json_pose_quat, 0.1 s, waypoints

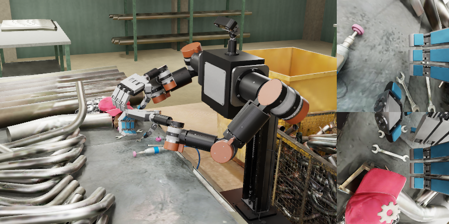R 471 -161 147, 1 -26 -97, -100 4 -2, 35, tips -100 -63 137, -99 -111 135, -73 -127 132, -47 -144 129. L 473 -49 47, 22 6 -97, 84 -52 15, 32, tips -102 67 135, -97 111 133, -69 124 130, -41 137 124. Camera 944 1679 823, -32 -88 -34, -94 34 0
{"right": {"position": [0.471, -0.161, 0.147], "rotation": [0.085, 0.687, -0.715, 0.098], "gripper": 0.035, "thumb": [-0.100, -0.063, 0.137], "index": [-0.099, -0.111, 0.135], "middle": [-0.073, -0.127, 0.132], "ring": [-0.047, -0.144, 0.129]}, "left": {"position": [0.473, -0.049, 0.047], "rotation": [0.026, 0.864, 0.489, 0.112], "gripper": 0.032, "thumb": [-0.102, 0.067, 0.135], "index": [-0.097, 0.111, 0.133], "middle": [-0.069, 0.124, 0.130], "ring": [-0.041, 0.137, 0.124]}}

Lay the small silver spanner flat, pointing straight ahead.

{"right": {"position": [0.472, -0.160, 0.147], "rotation": [0.085, 0.687, -0.714, 0.102], "gripper": 0.036, "thumb": [-0.100, -0.064, 0.137], "middle": [-0.073, -0.127, 0.131], "ring": [-0.047, -0.143, 0.129]}, "left": {"position": [0.472, -0.056, 0.050], "rotation": [0.034, 0.857, 0.504, 0.103], "gripper": 0.035, "index": [-0.096, 0.110, 0.132], "middle": [-0.068, 0.123, 0.129], "ring": [-0.040, 0.136, 0.123]}}
